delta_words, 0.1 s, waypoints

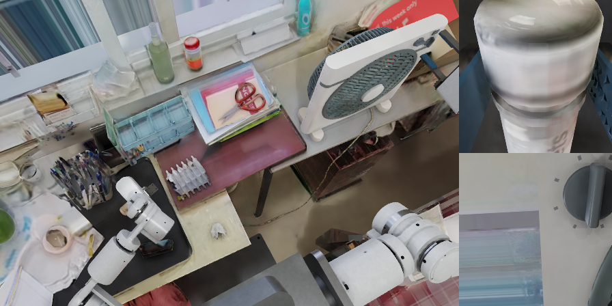R 571 796 665, -45 0 89, -5 100 -2, 85. L -289 1143 339, -20 91 36, 64 40 -65, 38. Camera 1217, 0 92 40, 100 0 0

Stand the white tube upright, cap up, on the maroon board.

R right 1 tipaway 0 close 1 L right 16 up 13 away 31 tipaway 7 ccw 4 tipright 5 close 7
